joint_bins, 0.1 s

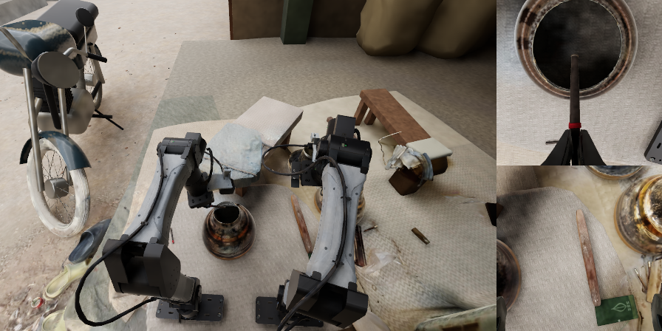R joints -14 78 100 -85 -6 -12, 276 -199 313, 46 0 -89, -1 -100 0, 98. L joints -3 83 88 -91 9 68, 240 112 223, 6 -16 -99, -95 -33 0, 7. Camera -120 -28 802, 67 3 -74, 5 -100 1

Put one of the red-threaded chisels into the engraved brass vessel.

128 128 128 128 128 128 255 119 131 124 132 121 120 6
